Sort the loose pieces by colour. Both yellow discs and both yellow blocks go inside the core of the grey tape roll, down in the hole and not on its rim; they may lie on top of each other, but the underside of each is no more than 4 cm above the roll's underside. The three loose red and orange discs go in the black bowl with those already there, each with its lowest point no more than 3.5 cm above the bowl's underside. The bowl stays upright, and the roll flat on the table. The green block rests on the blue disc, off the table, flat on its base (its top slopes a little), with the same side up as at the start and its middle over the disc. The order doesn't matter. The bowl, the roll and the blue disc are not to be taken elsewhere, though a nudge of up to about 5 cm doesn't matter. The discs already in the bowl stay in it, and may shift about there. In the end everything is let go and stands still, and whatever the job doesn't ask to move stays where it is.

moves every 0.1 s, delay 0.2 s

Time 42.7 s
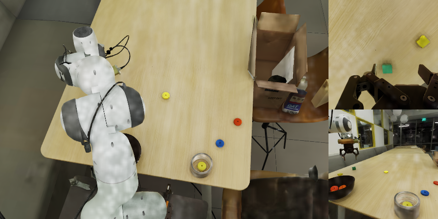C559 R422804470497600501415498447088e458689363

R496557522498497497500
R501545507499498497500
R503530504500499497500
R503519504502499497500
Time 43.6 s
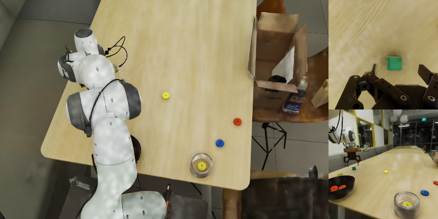C559 R420818476498600498417497444088e456701374

R501512503
R501508502
R500502502
R500498502
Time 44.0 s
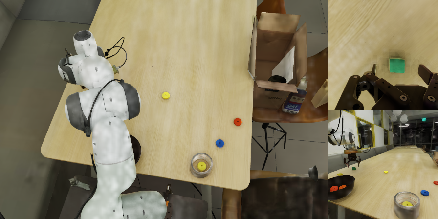C559 R420822476500600500418500443088e455702375

R500496502
R501497500
R501499499
R501500497
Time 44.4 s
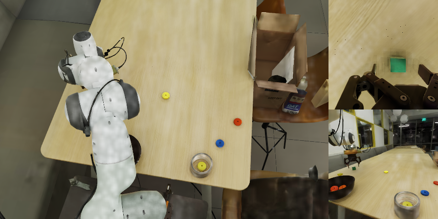C559 R420821477500600500417500444088e455702375

R501500497
R500500497
R501500497
R501500497
R501500497
R501500497
R501500497
R500500497
R500500498
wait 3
R501499498500498501500
R501499496500496501500
R501499496500495501500
R501498497500495501500
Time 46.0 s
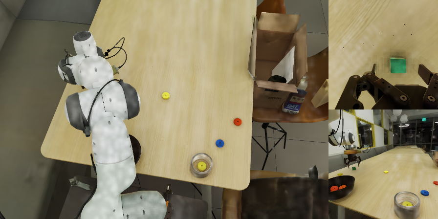C559 R421822477500600500417500444088e455702375

R501497498500496501460
R501497499500496501460
R501497499500497501460
R501497499500497501460
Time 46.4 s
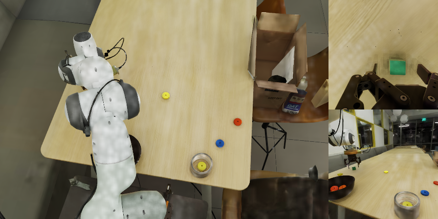C559 R421822476501600499418500443074e455702375

R501497499500498501460
R501497499500499501460
R500499499500499500460
R500500499500500500466
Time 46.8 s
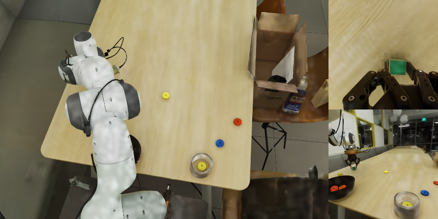C559 R421822476500600499419499441035e455702375

R500493499500500500469
R500486500500501500469
R511470494500504500469
R523458488500507500490
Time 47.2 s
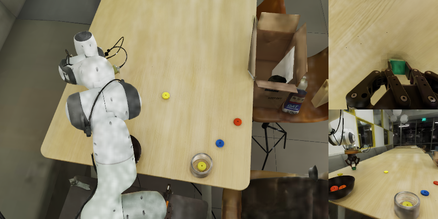C559 R421820476500600499420499440032e456700374

R546458475500514500490
R563463463500520500490
R576476453499525501490
R581486448500527501490
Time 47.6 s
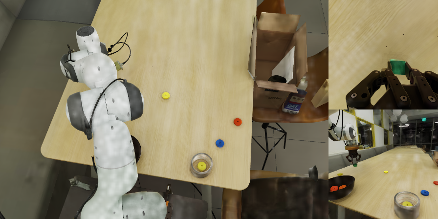C559 R431810473501600500416501446031e460693368

R581494448501528502490
R579498450502528502490
R577498451503528502490
R576497454503528502490
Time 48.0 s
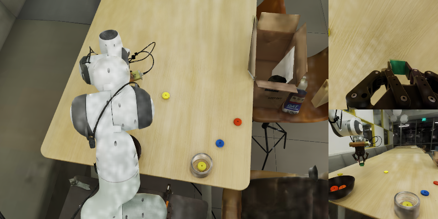C559 R458807458502600497405501468031e467682357

R575496456503528502490
R575495458504529502490
R575494460504529501490
R575494461504528501490
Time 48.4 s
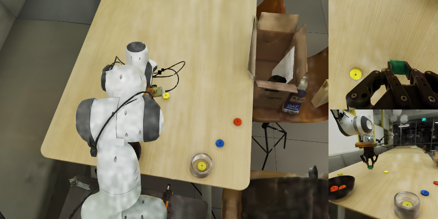C559 R483808443501600496400501493031e473676347

R575494463504528501490
R576495465504528501490
R577495466504528500490
R579495467504528500490
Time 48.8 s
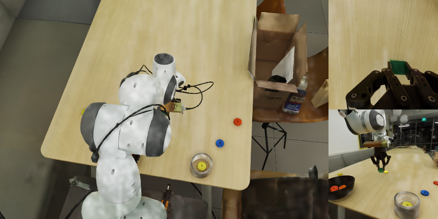C559 R507807428500600496402501518031e477673339

R579496468504528500490
R580496469505528500490
R584498473504528499490
R588500477504528499490
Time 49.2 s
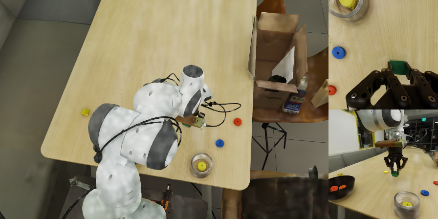C559 R534807413499600496411501545031e482672335

R581506482503525499490
R575513487503523498490
R557524497502516498490
R542533505502511498490
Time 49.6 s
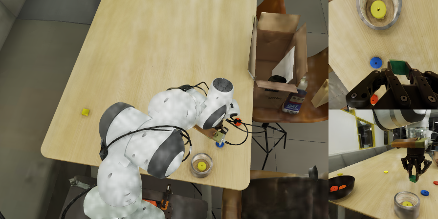C559 R553807402498600498422500563031e487673335

R525532509501507498490
R514528509501504498490
R511517511502502498490
R511508513503502498490
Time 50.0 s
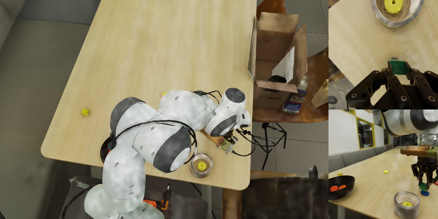C559 R559816398498600498428500569031e491675339

R511502514503502498490
R511500513503501498490
R511500513503501498490
R511500513503501498490
